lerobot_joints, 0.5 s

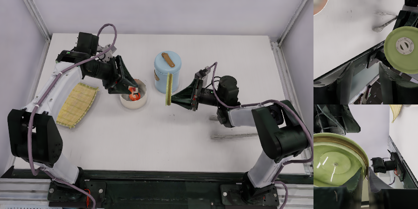R joints 19 99 37 55 -56 90, 293 -31 181, 24 97 -6, -11 -4 -99, 4. L joints -11 92 80 -48 41 -37, 321 118 216, 26 -70 -67, 15 -65 74, 37. Camera -175 13 945, 50 2 -87, 2 -100 0
{"right_j1.pos": 19.4, "right_j2.pos": 98.9, "right_j3.pos": 37.1, "right_j4.pos": 55.1, "right_j5.pos": -56.3, "right_j6.pos": 90.0, "right_grip.pos": 5, "left_j1.pos": -10.6, "left_j2.pos": 92.0, "left_j3.pos": 79.6, "left_j4.pos": -48.4, "left_j5.pos": 40.8, "left_j6.pos": -36.7, "left_grip.pos": 43}

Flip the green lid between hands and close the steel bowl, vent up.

{"right_j1.pos": 19.3, "right_j2.pos": 98.6, "right_j3.pos": 37.9, "right_j4.pos": 59.1, "right_j5.pos": -59.0, "right_j6.pos": 90.0, "right_grip.pos": 0, "left_j1.pos": -11.8, "left_j2.pos": 85.7, "left_j3.pos": 66.5, "left_j4.pos": -13.8, "left_j5.pos": 64.9, "left_j6.pos": -59.3, "left_grip.pos": 43}
